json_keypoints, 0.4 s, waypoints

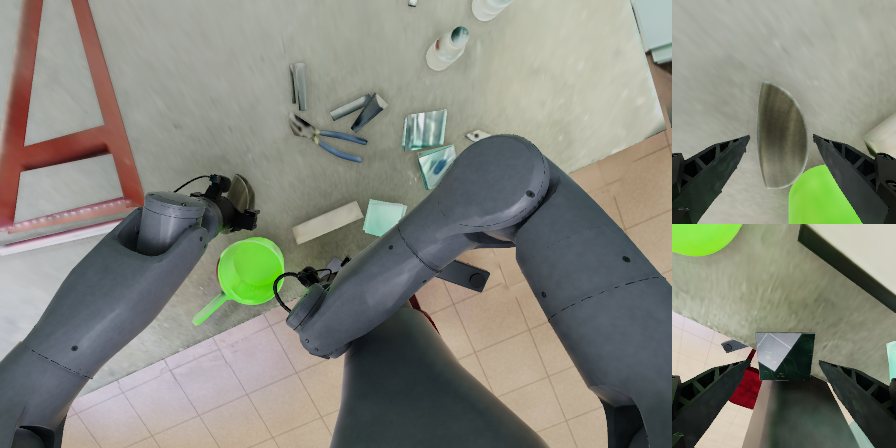R 76 60 20, -11 -5 -99, 45 -89 0, 82. L 311 187 26, -5 -6 -100, -67 -74 8, 79. Camera 318 -56 756, -17 9 -98, -44 -90 0
{"right": {"points": [89.1, 66.8, 138.9, 52.5, 106.0, 20.1, 98.5, 15.0, 19.7]}, "left": {"points": [317.3, 194.2, 145.9, 278.6, 150.7, 30.0, 344.2, 223.9, 22.6]}}

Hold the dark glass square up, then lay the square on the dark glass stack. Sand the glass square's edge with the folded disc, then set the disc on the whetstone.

{"right": {"points": [88.5, 66.3, 132.0, 52.1, 105.9, 13.2, 97.1, 14.4, 12.7]}, "left": {"points": [317.0, 193.8, 139.2, 278.6, 150.9, 23.2, 343.4, 223.1, 15.9]}}
